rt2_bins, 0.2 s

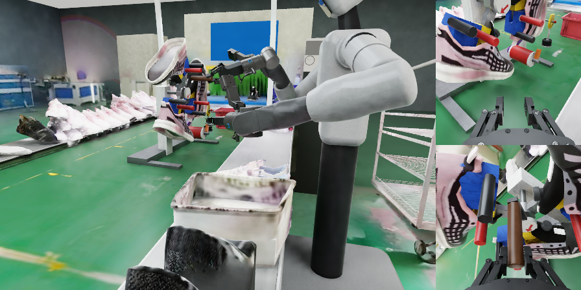R 508 14 301, 89 32 -32, -4 -64 -77, 20. L 433 203 164, 64 -75 -14, -76 -65 0, 27. Camera 146 1144 328, 27 -93 -25, -96 -28 1

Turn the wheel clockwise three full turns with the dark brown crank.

0 127 117 118 128 128 128 255 128 128 128 128 128 128 160
